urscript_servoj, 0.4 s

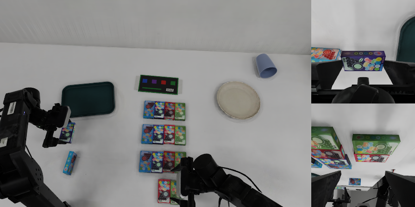R joints 48 63 36 -27 -24 -35, 141 -51 64, 4 69 -73, -100 2 -4, 88. L joints 23 105 87 -78 21 115, 315 367 71, 0 -36 -93, 100 -1 0, 81. Camera 18 18 883, 48 1 -88, 4 -100 1
servoj([0.8316, 1.0912, 0.6357, -0.4706, -0.4178, -0.6158]) # right
rq_move(2) # right
servoj([0.3930, 1.8385, 1.5206, -1.3699, 0.3578, 2.0043]) # left
rq_move(20) # left

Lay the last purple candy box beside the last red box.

servoj([0.6643, 1.0508, 0.7723, -0.7499, -0.4212, -0.8261]) # right
rq_move(0) # right
servoj([0.2711, 1.6478, 1.4044, -1.4034, 0.3779, 1.8662]) # left
rq_move(35) # left
